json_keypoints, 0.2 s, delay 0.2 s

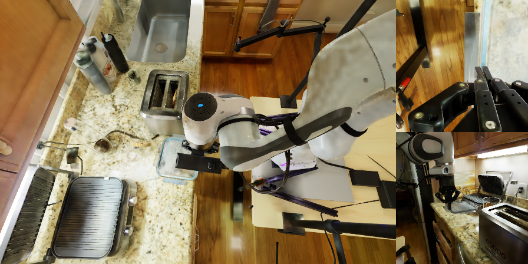R 388 90 182, -1 -1 -100, 100 -8 -1, 4. Camera 380 305 859, 3 -40 -91, -100 -8 0
{"arm": {"points": [388.7, 91.6, 301.5, 376.2, 90.9, 181.6, 399.8, 89.1, 181.5]}}

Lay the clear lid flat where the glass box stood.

{"arm": {"points": [395.3, 89.6, 221.0, 385.6, 91.2, 101.0, 405.2, 87.6, 101.0]}}
